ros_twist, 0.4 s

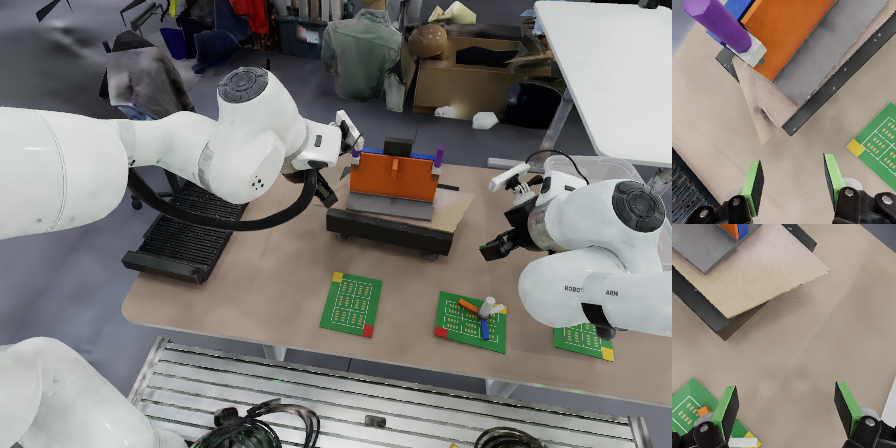R 475 -202 126, 50 21 -84, 63 -76 18, 88. L 482 169 189, 37 -21 -91, -69 -71 -12, 57. Camera -113 37 798, 64 11 -76, 17 -99 0

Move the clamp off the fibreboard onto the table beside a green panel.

right_twist: {linear: {x: 0.000, y: 0.000, z: 0.000}, angular: {x: 0.00, y: 0.00, z: 0.00}}
right_gripper: {position: 0.088}
left_twist: {linear: {x: 0.079, y: -0.162, z: 0.209}, angular: {x: 0.23, y: 0.23, z: -0.77}}
left_gripper: {position: 0.050}
